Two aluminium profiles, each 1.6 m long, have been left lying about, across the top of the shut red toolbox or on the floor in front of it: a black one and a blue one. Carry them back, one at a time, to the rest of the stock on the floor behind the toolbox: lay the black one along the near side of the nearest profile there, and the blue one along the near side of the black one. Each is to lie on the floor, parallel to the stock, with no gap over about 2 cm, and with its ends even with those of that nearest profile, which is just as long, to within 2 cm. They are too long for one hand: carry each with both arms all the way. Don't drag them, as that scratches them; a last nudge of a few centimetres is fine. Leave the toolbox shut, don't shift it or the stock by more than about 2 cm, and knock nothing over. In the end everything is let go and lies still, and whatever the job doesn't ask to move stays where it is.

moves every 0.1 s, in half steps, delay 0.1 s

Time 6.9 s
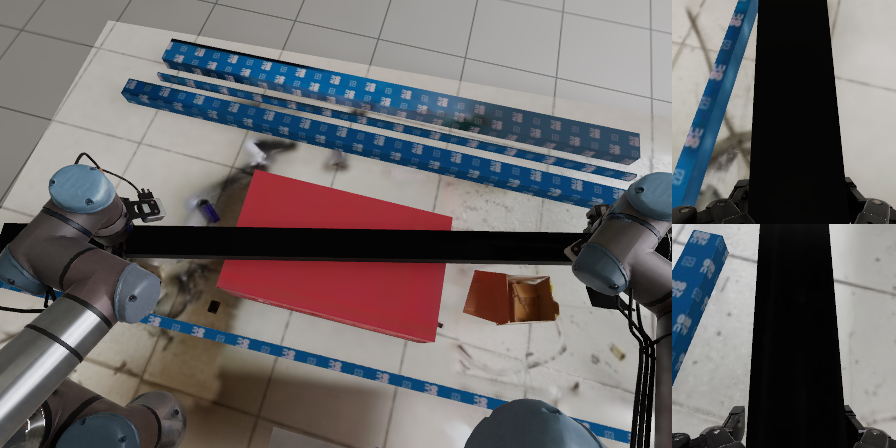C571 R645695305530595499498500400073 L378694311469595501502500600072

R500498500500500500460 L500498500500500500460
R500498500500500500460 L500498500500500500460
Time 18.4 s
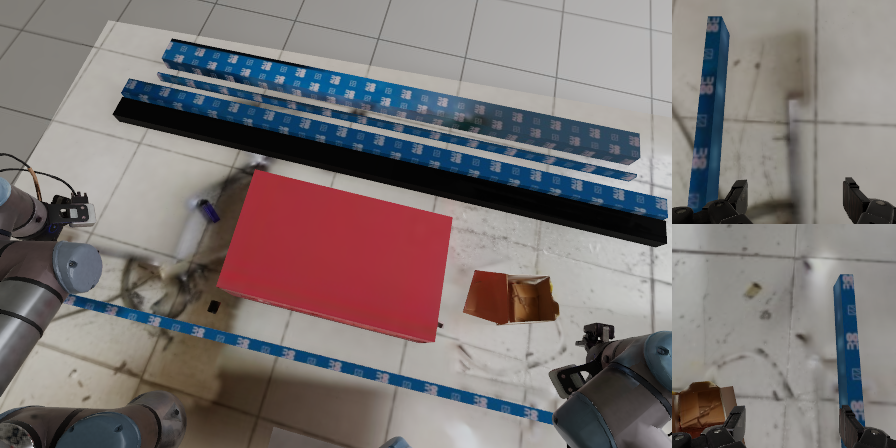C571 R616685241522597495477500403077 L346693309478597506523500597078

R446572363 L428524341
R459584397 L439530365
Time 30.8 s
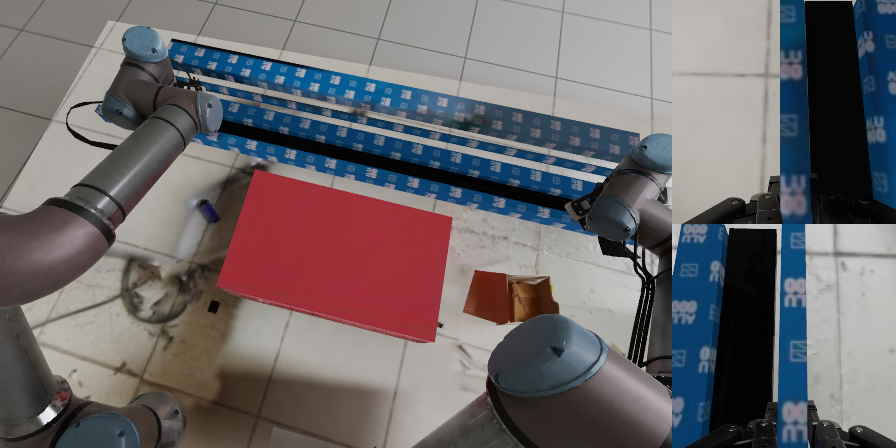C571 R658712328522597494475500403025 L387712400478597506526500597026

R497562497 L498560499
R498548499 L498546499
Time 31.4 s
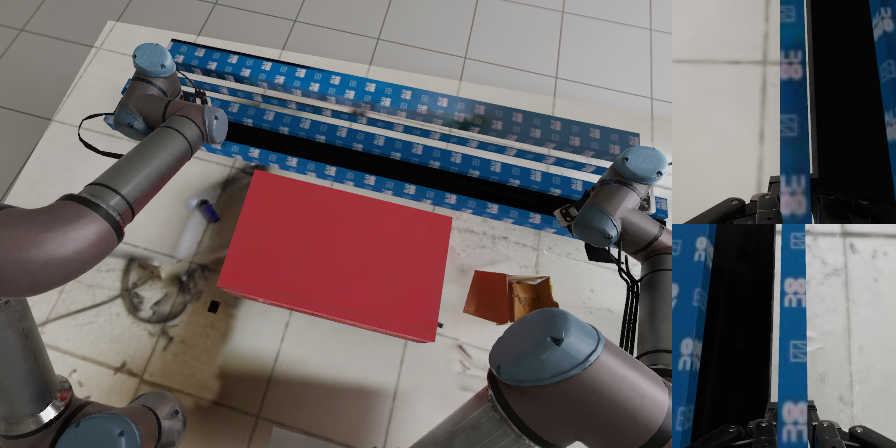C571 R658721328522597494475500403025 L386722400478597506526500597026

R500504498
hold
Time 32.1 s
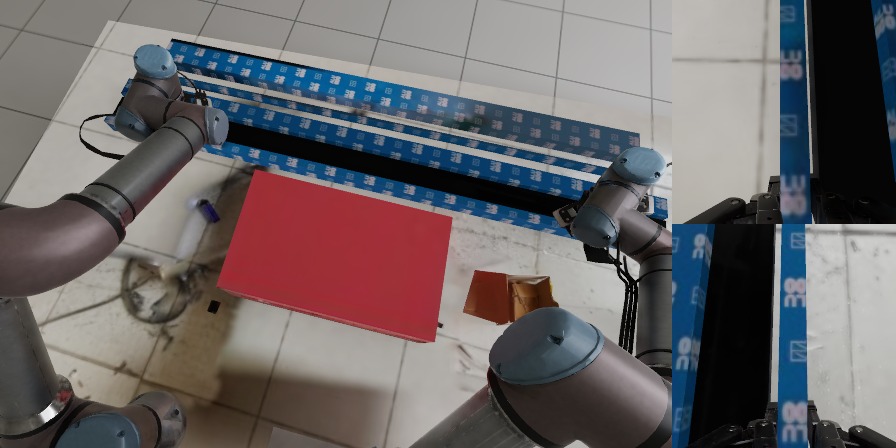C571 R658722328522597494475500403025 L386722400478597506526500597026

R500486498500502502540 L500484500500500500540
R501452498500500500540 L498452499500500500540
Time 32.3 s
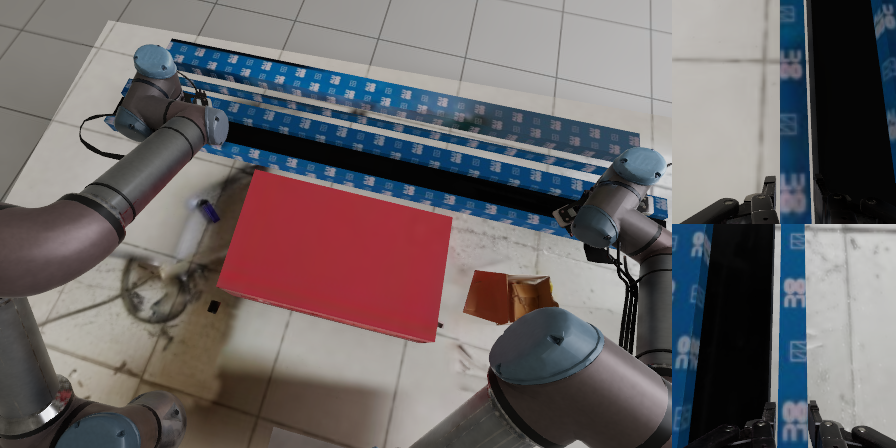C571 R658722328522597494474500403036 L386722400478597506526500597041

R501422496500500500540 L498420500500500500540
R501374487500500500530 L496372493500500500524
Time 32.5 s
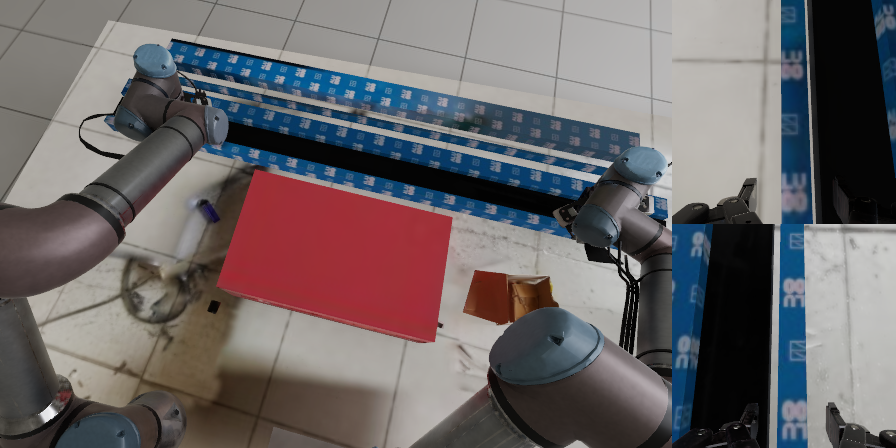C571 R658720328521598494474500403065 L386720400478597505526500597065

R498336478500500500522 L496338483500500500523
R496326468500500500520 L493326473500500500517
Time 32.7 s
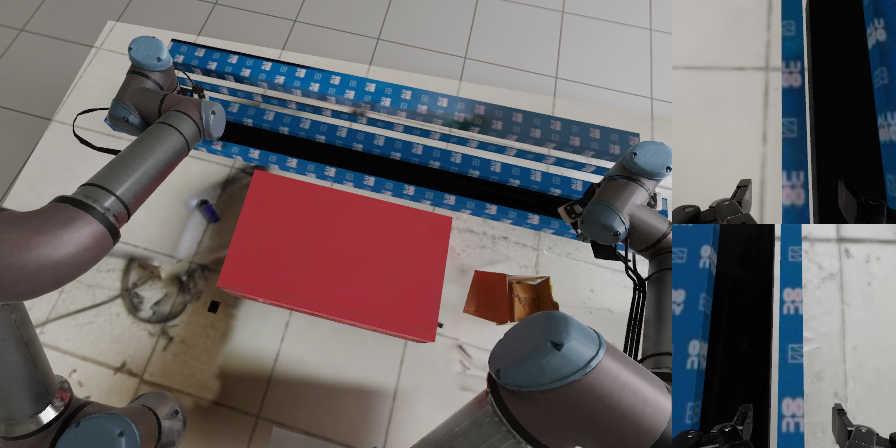C571 R657712327521598494474499403077 L386713399478597505526501597085

R496324460500500500511 L491324465
R494354462 L491354465
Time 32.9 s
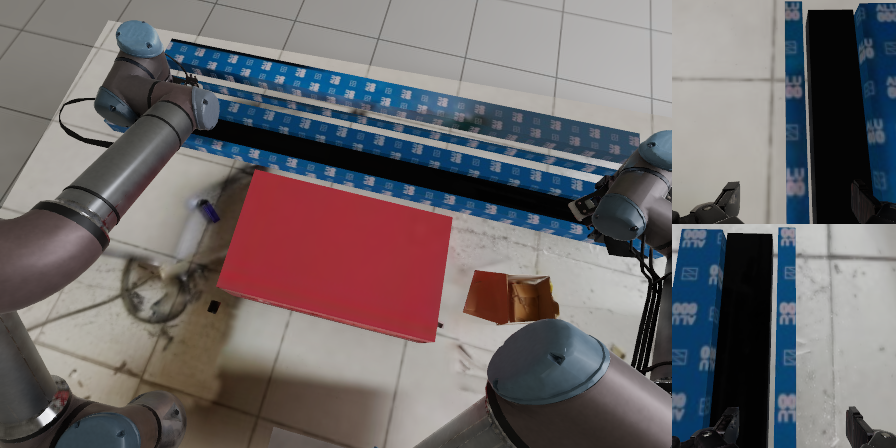C571 R657702325521598494474499403088 L386702398478597505526501597088

R495382466 L492382469
R498420476 L493420479
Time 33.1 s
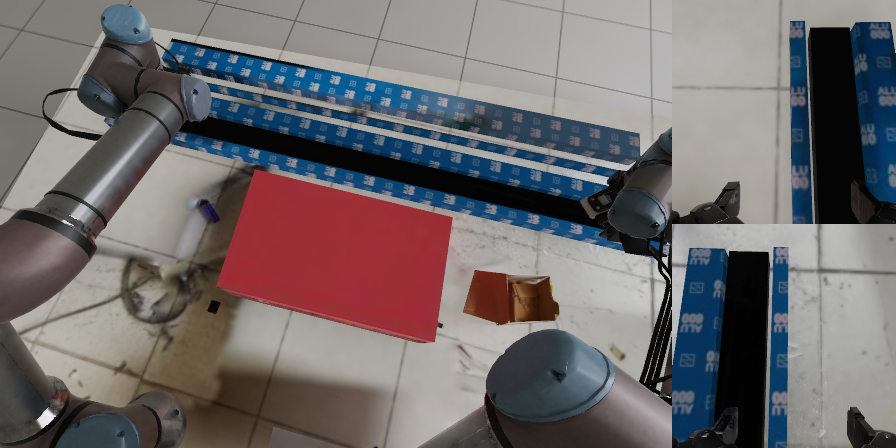C571 R657693323521598494475499403088 L385694395478597505526501597088

R500450484 L495450487
R501470489 L497470495
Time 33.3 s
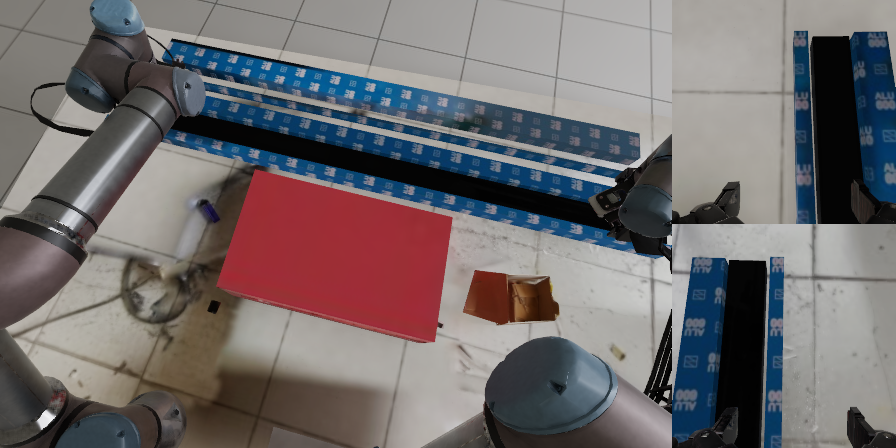C571 R656690322521598494475499403088 L385690394478597505526501597088

R502482493 L498482499
R503488495 L498488499
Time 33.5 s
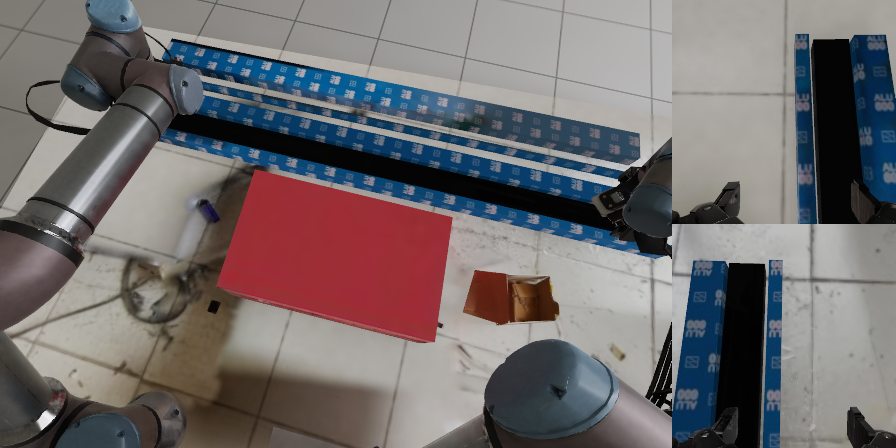C571 R656688322521598494475499403088 L385688394478597505526501597088

R503492495 L498490500
R501496498 L498492500
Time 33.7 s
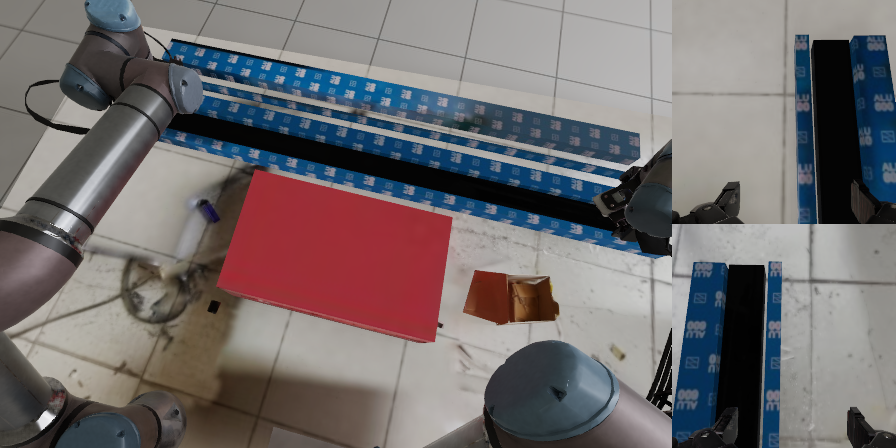C571 R656687322521598494474499403088 L385688394478597505526501597088

L498492500
L498492500
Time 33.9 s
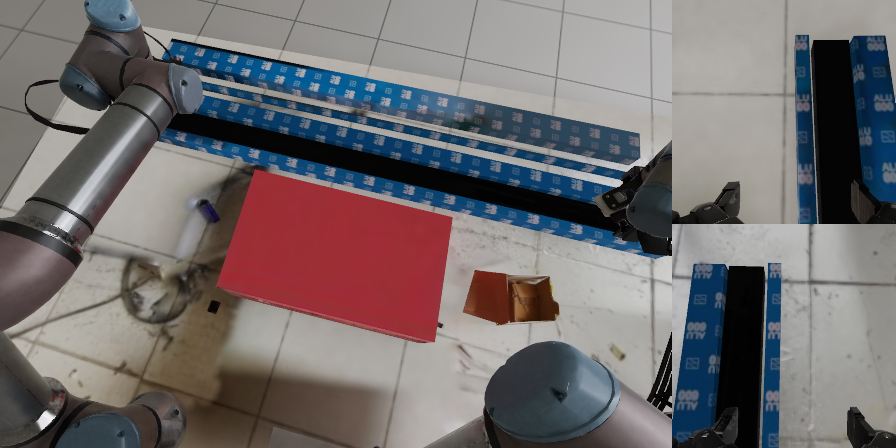C571 R656687321521598494474500403088 L385688394478597505526501597088

L498492500
L498494500
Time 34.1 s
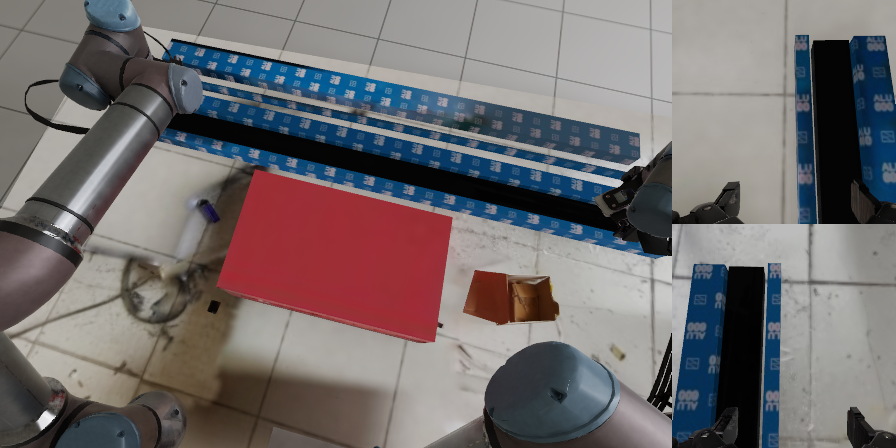C571 R656687321521598494474500403088 L385688394478597505526501597088

L498496500
hold
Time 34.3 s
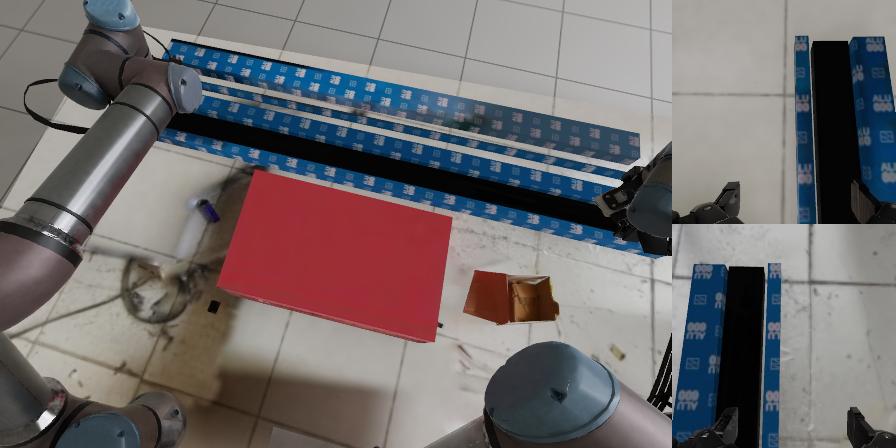C571 R656687321521598494474500403088 L385688394478597505526501597088

hold
hold
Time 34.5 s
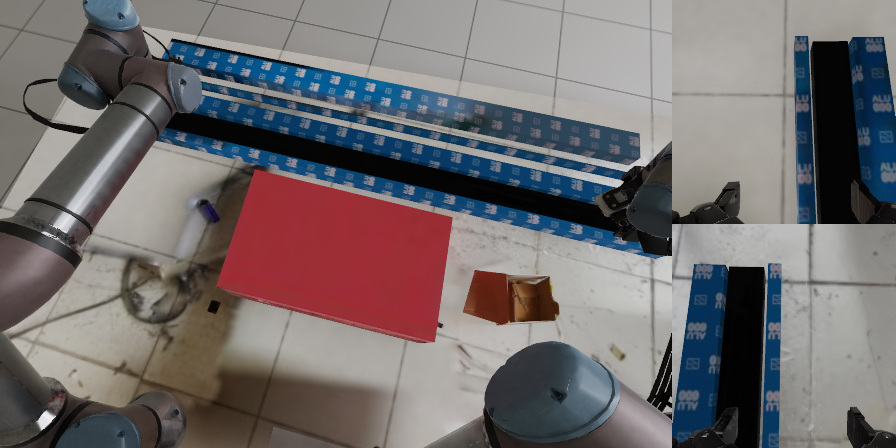C571 R657687321521598494474500403088 L385687394478597505526500597088

hold
hold
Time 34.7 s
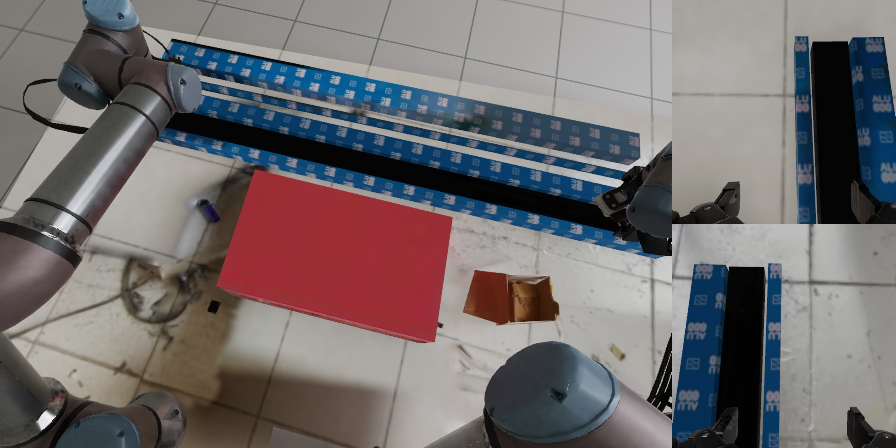C571 R657687321521598494474500403088 L385687394478597505526500597088

hold
hold
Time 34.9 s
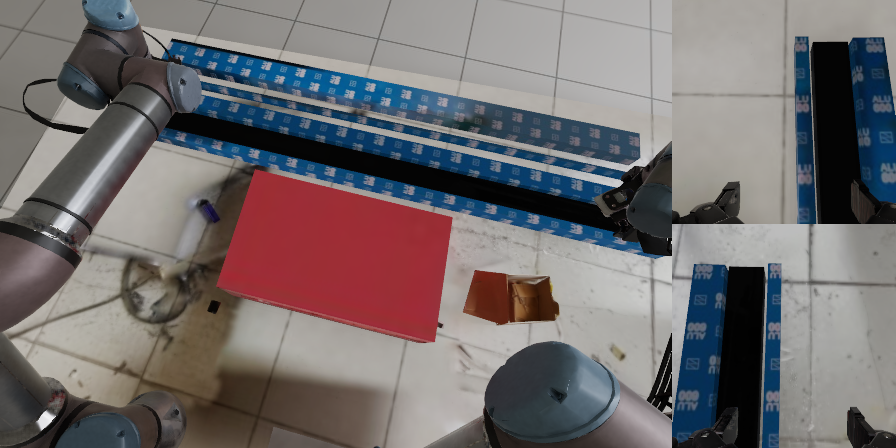C571 R657687321521598494474500403088 L385687394478597505526500597088

hold
hold
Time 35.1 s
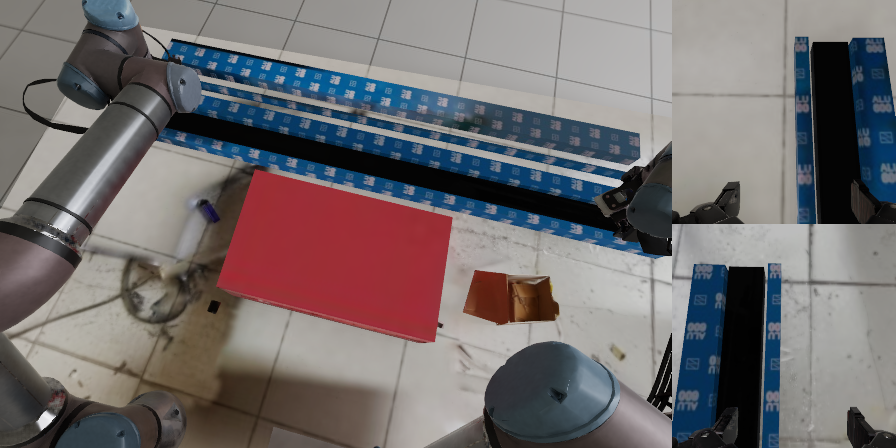C571 R657687321521598494474500403088 L385687394478597505526500597088

hold
hold
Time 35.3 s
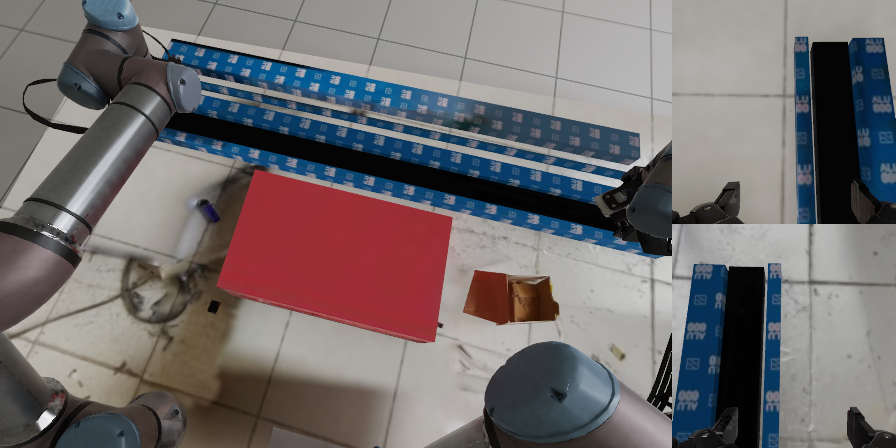C571 R657687321521598494474500403088 L385687394478597506526500597088

hold
hold
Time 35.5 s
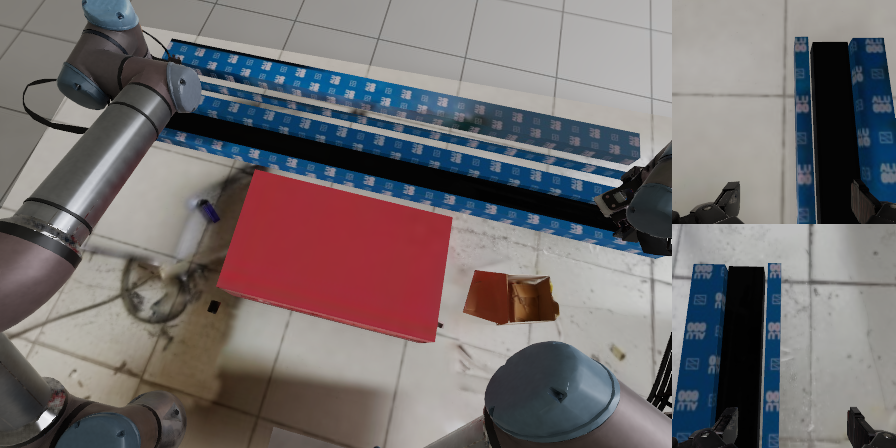C571 R657687321521598494474500403088 L385687394478597506526500597088

done
